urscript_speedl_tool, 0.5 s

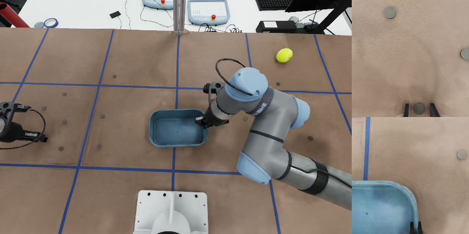R 125 582 183, -10 100 -1, 99 10 4, 8. L -595 635 137, 0 100 0, 100 0 -4, 36. Camera 647, 0 93 36, 100 0 0

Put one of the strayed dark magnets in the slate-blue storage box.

speedl(in_tool([0.000, 0.000, 0.000, 0.00, 0.00, 0.00]), a=5) # right
rq_move(254) # right
speedl(in_tool([0.005, -0.001, -0.003, 0.01, 0.00, 0.00]), a=5) # left
rq_move(154) # left
